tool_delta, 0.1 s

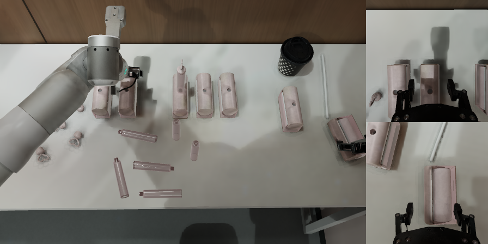R 446 800 320, -12 87 47, 97 1 22, 69. L -139 764 489, -1 89 45, 100 0 1, 57. Camera 872, 1 91 42, 100 -2 0

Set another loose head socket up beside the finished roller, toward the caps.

R491504498501500500501 L500500500500500500501
